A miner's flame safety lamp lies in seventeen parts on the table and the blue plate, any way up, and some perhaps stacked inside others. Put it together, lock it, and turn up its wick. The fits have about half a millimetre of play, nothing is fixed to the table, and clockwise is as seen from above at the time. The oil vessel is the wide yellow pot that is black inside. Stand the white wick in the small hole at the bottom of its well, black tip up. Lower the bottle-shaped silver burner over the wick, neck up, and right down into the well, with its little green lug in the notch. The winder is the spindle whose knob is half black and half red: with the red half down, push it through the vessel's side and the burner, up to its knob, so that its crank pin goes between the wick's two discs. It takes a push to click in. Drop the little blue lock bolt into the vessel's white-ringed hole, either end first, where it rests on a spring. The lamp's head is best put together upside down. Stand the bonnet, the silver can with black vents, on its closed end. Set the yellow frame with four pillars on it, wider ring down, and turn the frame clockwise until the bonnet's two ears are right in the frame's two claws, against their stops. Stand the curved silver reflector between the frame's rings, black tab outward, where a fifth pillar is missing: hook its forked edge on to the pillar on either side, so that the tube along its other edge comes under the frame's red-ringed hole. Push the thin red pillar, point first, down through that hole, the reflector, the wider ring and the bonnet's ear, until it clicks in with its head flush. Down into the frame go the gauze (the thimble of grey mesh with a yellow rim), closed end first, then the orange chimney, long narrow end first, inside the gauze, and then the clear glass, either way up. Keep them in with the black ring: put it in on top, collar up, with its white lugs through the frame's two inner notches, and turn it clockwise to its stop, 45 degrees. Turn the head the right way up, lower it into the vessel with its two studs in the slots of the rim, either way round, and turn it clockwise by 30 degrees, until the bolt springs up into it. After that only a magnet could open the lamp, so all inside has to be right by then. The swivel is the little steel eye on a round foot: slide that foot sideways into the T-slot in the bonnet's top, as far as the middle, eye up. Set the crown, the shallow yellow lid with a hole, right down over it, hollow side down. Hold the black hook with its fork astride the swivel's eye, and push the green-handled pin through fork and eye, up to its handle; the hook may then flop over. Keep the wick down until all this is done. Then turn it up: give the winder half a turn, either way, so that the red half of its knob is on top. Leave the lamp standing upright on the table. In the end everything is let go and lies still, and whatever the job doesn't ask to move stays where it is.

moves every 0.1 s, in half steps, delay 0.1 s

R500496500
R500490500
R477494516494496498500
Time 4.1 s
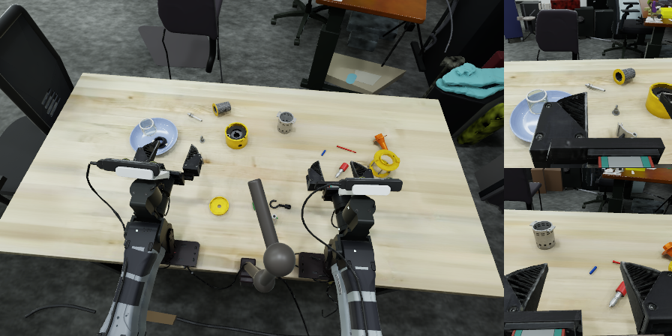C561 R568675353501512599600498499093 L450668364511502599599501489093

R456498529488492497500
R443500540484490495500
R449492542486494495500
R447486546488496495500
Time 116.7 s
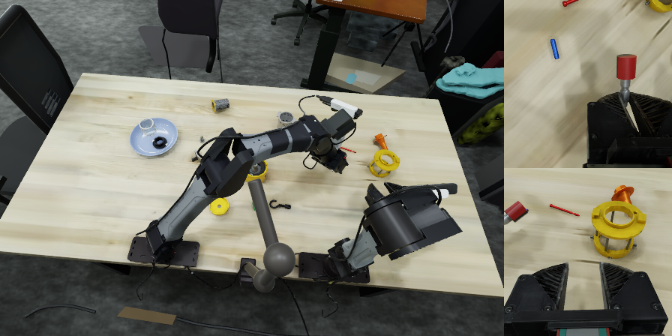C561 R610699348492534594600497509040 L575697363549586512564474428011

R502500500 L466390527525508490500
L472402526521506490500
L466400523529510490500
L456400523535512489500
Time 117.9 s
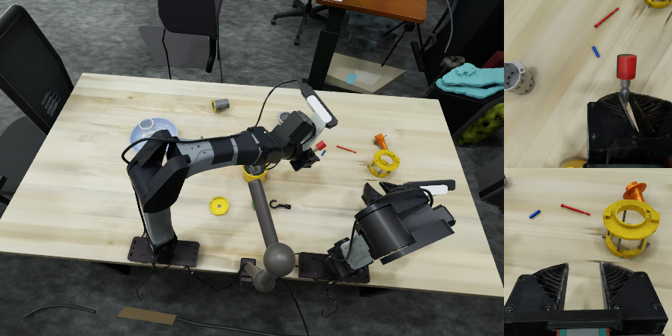C561 R604697349486537592599504513040 L552679364561568541546512412011

R435470521473488510500 L454462507543522491500
R453482516477494508500 L466464505536520493500
R455482515475496508500 L464464507538520493500
R443482514469494514500 L461464511543520491500
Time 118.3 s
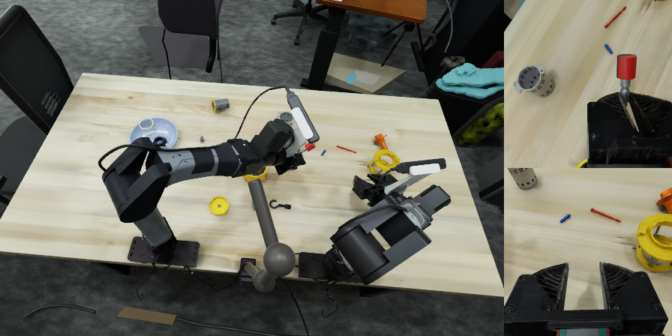C561 R593692352475546585597513521040 L544679365566558548540527412011

R453482514475496510500 L466468507534518493500
R455478515477496510500 L464468505536520495500
R443480512471494514500 L464464505541522491500
R453484512477496512500 L470466502536520493500
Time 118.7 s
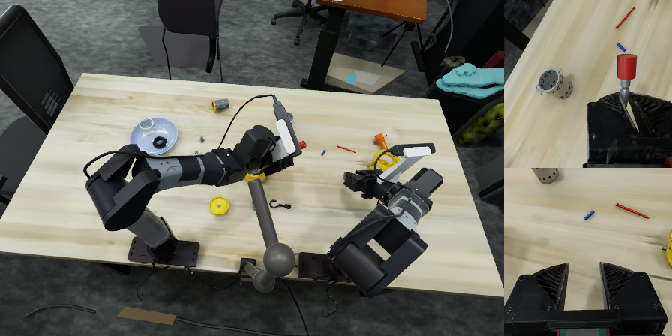C561 R583689353465555575593525525040 L536678366570547553535542416011

R455488513473496514500 L472470498536520495500
R445496510465496519500 L470468498540524493500
R429492513462492523500 L456468499546524493500
R425490514460492523500 L452472498550526494500
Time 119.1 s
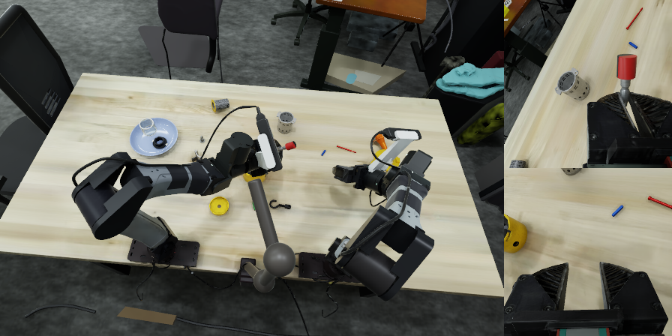C561 R573687355454562564588539526040 L528678367575535556531556423011

R447490512471496516500 L473472494538524497500
R447486512473496516500 L475490492534526501500
R437480511471492520500 L473496492536528499500
R439482511475492518500 L475504494530524500500
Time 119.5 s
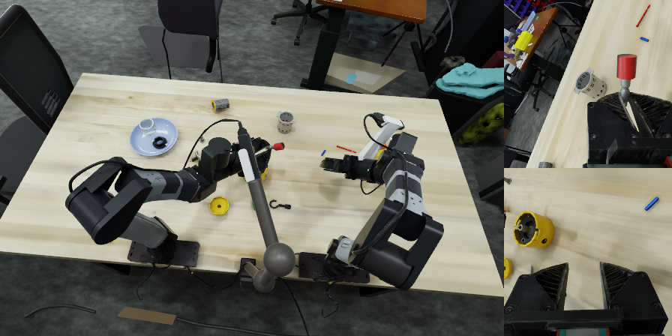C561 R563684357443565550581553524040 L520677367579523557527570434011

R435478513473492520500 L473520488530526502500
R423474512468490522500 L469516488536528499500
R435478511473490520500 L475514490530526500500
R433478511473490520500 L483512491532526502500
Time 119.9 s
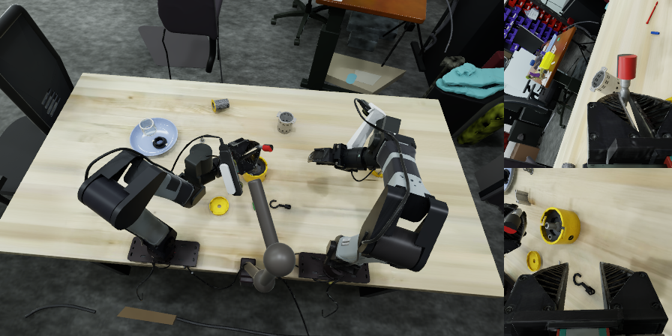C561 R552681359433565535574565520040 L512680368583512555524580446011

R424474508470488522500 L486496497540528495500
R434478509475490518500 L490498499532524498500
R430476509473490520500 L501510492514520503500
R426474507470490522500 L509498489508516501500
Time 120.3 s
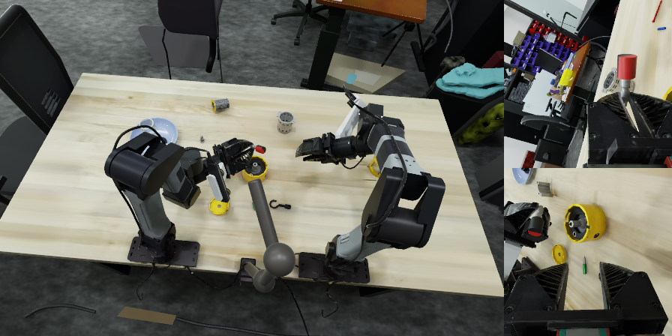C561 R543678360425562521566574514040 L508681369587502550522588458011

R436478505475490520500 L508488493508512499500
R440478502477490518500 L506490500506508498500
R444478504479492516500 L504490502506506498500
R442480504479490516500 L504492504504504500500
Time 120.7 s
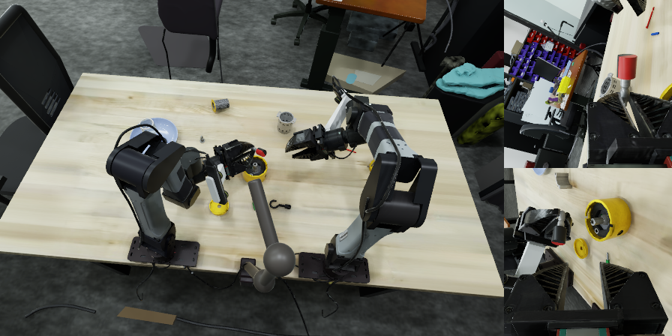C561 R534675362418557509558581507040 L509681367589502546520589458011

R450482502481492513500 L504492506
R466488499487494509500 L502490506
R470492498487496509500 L502490506
R470496496484494507500 L500492506
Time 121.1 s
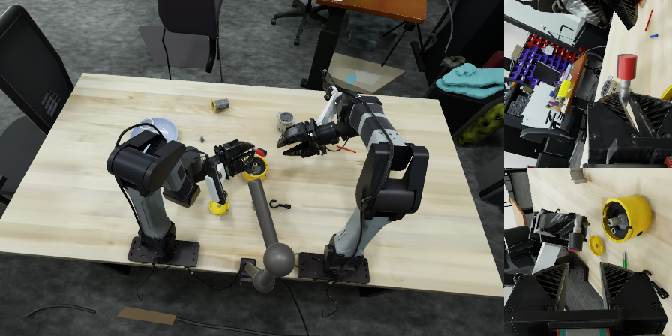C561 R528673363415552502552585502040 L509681367589501545519589459011

R468500496482494507500 L500494504
R468500496484494507500 L500494502
R470500496484494507500 L500494500
R470498496484494507500 L500494500
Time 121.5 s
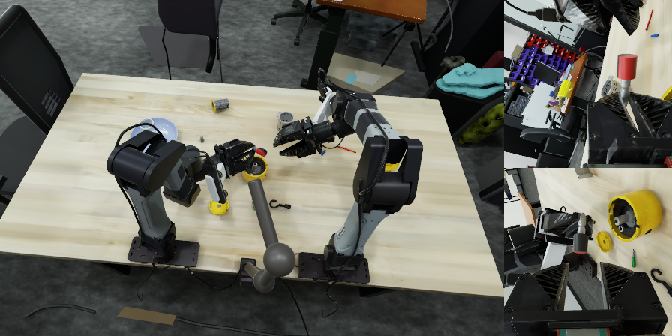C561 R525673363413549496549587495040 L509681368589501545519589459011

R474500496488496505500 L500496502
R480498495492496503500
R486498495494496502500
R488498497
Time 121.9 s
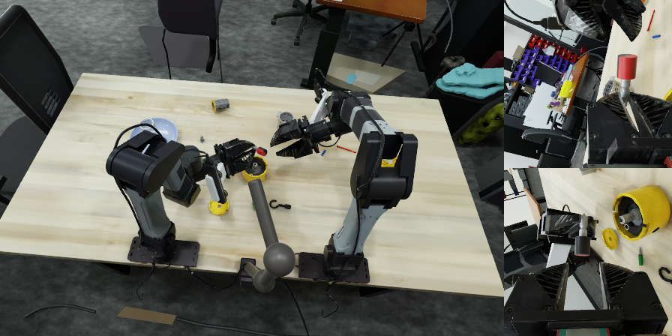C561 R523673363412547493547588491040 L509680368589501545519589459011

R488500495
R488500495
R490500497
R494500498
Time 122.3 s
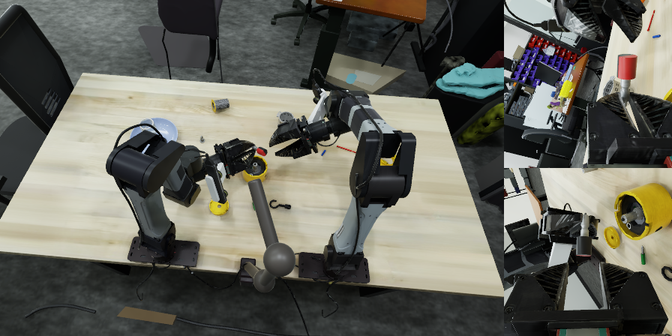C561 R522673363412546491547588491040 L509680368589501545519589459011

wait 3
R501502490
R501504482500500498500
R487514483498500496500
R475520482494500496500
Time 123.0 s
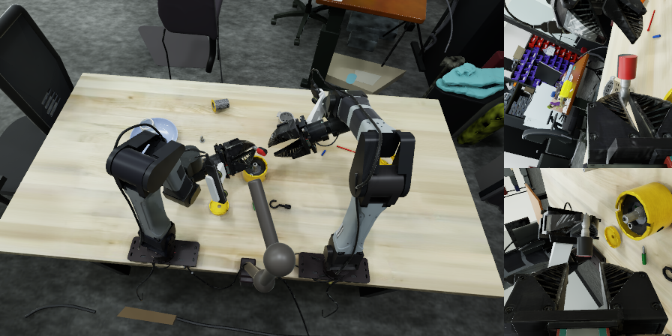C561 R521674363412546490547588491040 L509680368589501545519589460011

R473516484494500496500
R477514484492502497500
R483514487494504496500
R487512485494504496500
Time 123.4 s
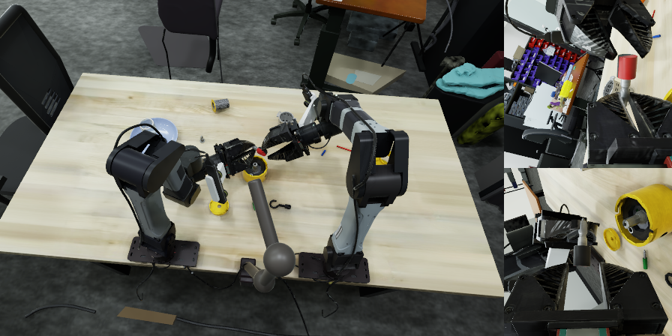C561 R516677362412546488547588490040 L509680368589501545519589460011

R493506484494504496500
R493500490
R492498495502502498500
R490496497
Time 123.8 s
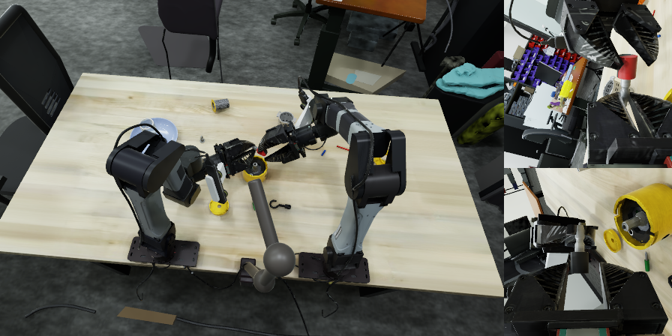C561 R514679362412546488548587488040 L509680368589501545519589460011

R488496497
R494496496
R500496494
R504496496
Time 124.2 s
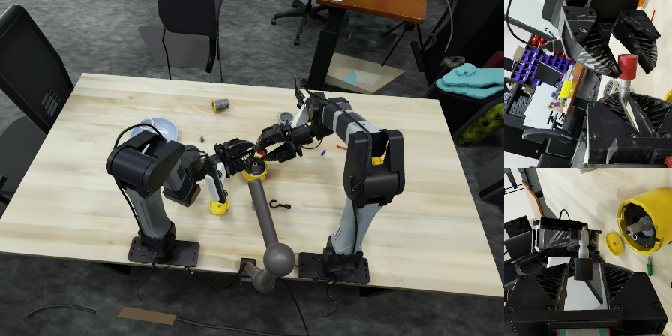C561 R512679362412547488548587488040 L509680368589501545519589460011

R504496496
R504496496
R504496496
R504496496
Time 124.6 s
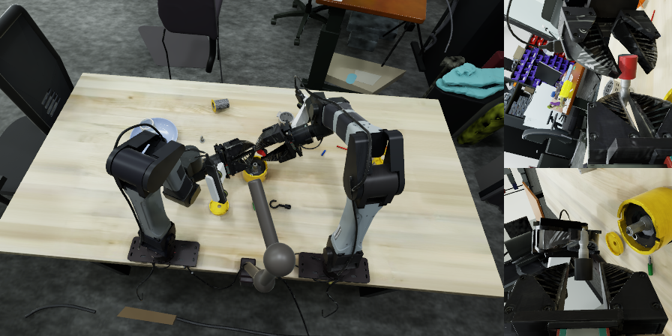C561 R512679363412547488548587488040 L509680368589501545519589460011

R504498494
R504500496
R502502498
hold
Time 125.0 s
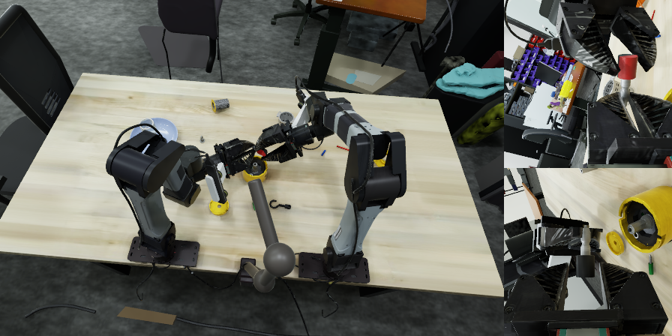C561 R512678362412547489548587488040 L509680368589501545519589460011

R502502500502500498495
R500500500502500500495
R500500500502500500490
R500500500500500500490
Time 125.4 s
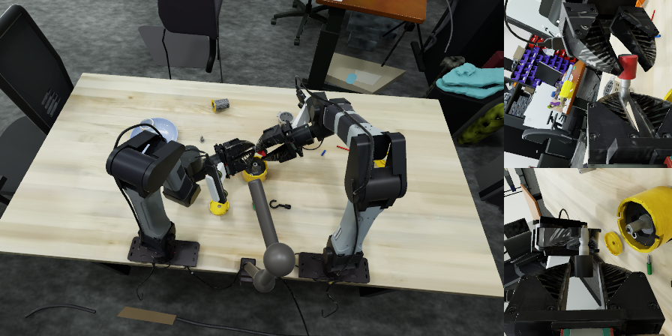C561 R512678362413548489549587489033 L509680368589501545519589459011

R500500500500500500490
R500500500500500500490
R500500500500500500490
R500500500500500500490
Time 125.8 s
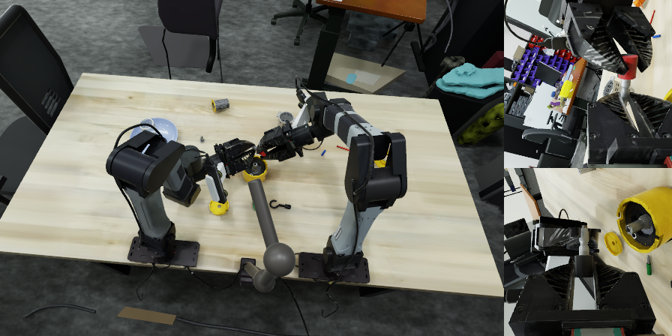C561 R512678362413548489549587489022 L509680368589501545519589460011

R500500500500500500495
R500500500500500500495
R500500500500500500495
R500500500500500500505
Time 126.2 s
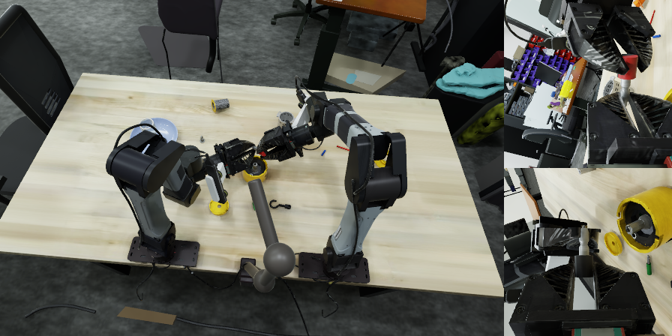C561 R512678362413548489549587489022 L509680368589501545519589460011

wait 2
L500500500500500500520
L500500500500500500520
L500500500500500500511
hold
